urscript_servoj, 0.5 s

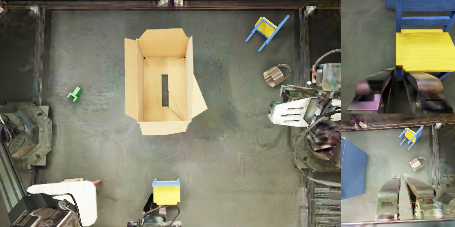R joints 10 -35 40 -42 86 101, 110 -266 244, 66 12 -74, 7 -99 -9, 3. L joints -40 56 -32 40 105 -135, -183 45 21, 82 1 -57, 1 -100 0, 10. Camera -11 -10 848, 10 1 -99, 1 -100 -1
servoj([0.1675, -0.6181, 0.6923, -0.7316, 1.4981, 1.7682]) # right
rq_move(241) # right
servoj([-0.7066, 0.9716, -0.5600, 0.6908, 1.8256, -2.3526]) # left
rq_move(204) # left

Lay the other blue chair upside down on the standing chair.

servoj([-0.1780, -0.4793, 0.7270, -0.6847, 1.3095, 1.7861]) # right
rq_move(206) # right
servoj([-0.7112, 0.9707, -0.5655, 0.6897, 1.8323, -2.3502]) # left
rq_move(121) # left
